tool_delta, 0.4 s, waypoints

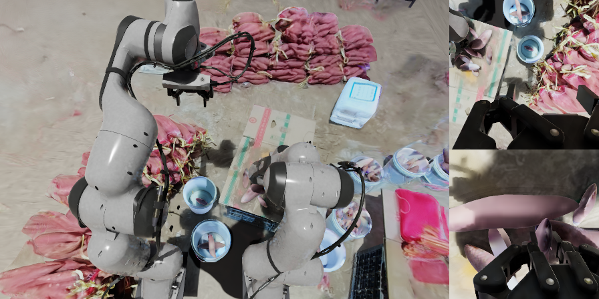R 264 1169 529, -2 100 2, -76 0 -66, 28. L -102 629 584, 0 100 -8, -100 0 4, 89. Camera 1547, 2 84 54, 100 -2 0

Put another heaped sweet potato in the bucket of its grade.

R496501323499501500473 L500500500500500500500
